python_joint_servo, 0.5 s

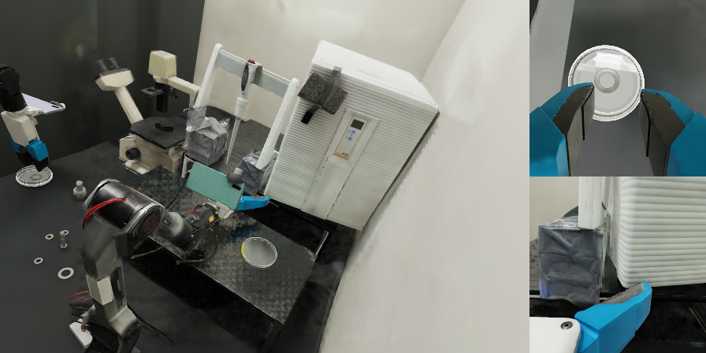R joints -1 88 -30 0 -55 137, 517 -300 213, 100 -5 -6, -5 -100 1, 157. L joints 14 80 -70 2 68 140, 295 348 69, 20 5 -98, 13 -99 -2, 41. Camera -242 -525 782, 82 19 -54, 38 -88 27
right.servo_j([-0.021, 1.529, -0.521, -0.006, -0.960, 2.393])
right.gripper.move(0.157)
left.servo_j([0.253, 1.399, -1.218, 0.032, 1.194, 2.435])
left.gripper.move(0.041)

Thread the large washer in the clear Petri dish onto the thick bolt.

left.servo_j([0.306, 1.472, -1.239, 0.022, 1.192, 2.503])
left.gripper.move(0.040)
